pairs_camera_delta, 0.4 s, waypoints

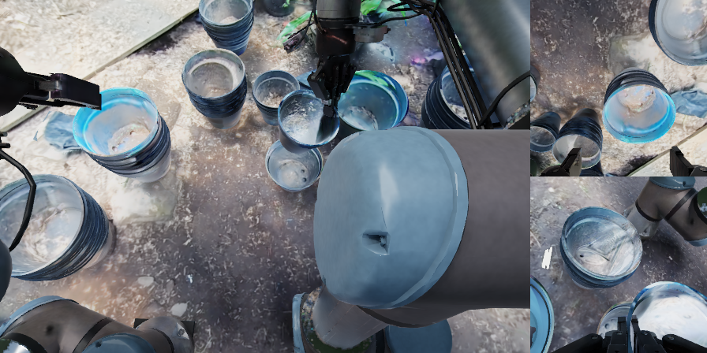R 138 -143 632, 4 83 55, -74 39 -55, 6. L -284 -108 427, 3 -7 100, -100 -4 3, 87. Camera 789, -2 -38 -92

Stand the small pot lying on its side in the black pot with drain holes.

R: position x=-23 y=+4 z=+9 rotation rx=-1.0 ry=+0.7 rz=-3.1 grip=-6
